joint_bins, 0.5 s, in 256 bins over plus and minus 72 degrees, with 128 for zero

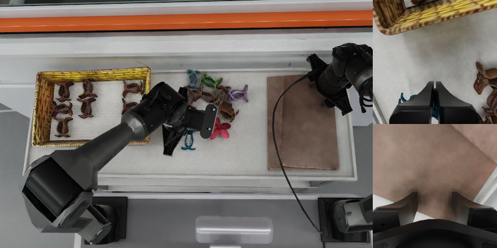R joints 5 103 -57 2 48 67, 310 -270 -59, 4 2 -100, 90 44 5, 51. L joints -42 98 -61 0 58 62, 221 93 -23, 2 0 -100, 97 -25 2, 3. Camera 3 0 846, 25 8 -96, -2 -100 -9

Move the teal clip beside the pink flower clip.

128 128 128 127 128 128 148 128 128 128 128 127 128 0
